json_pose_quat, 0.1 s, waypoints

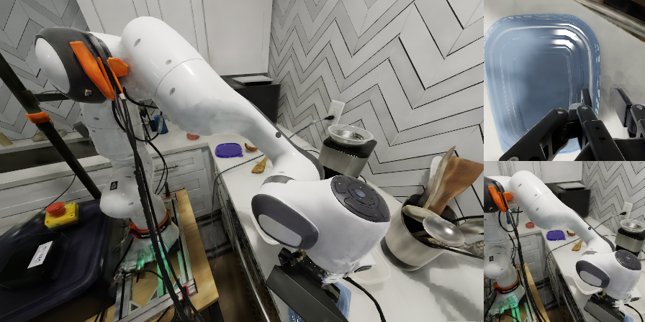R 334 -424 21, -2 3 -100, -38 92 3, 28. Camera 149 -485 508, 37 73 -58, 89 -46 -2
{"arm": {"position": [0.334, -0.424, 0.021], "rotation": [0.010, 0.194, -0.981, -0.015], "gripper": 0.028}}

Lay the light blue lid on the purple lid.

{"arm": {"position": [0.333, -0.429, 0.014], "rotation": [0.004, 0.204, -0.979, -0.004]}}
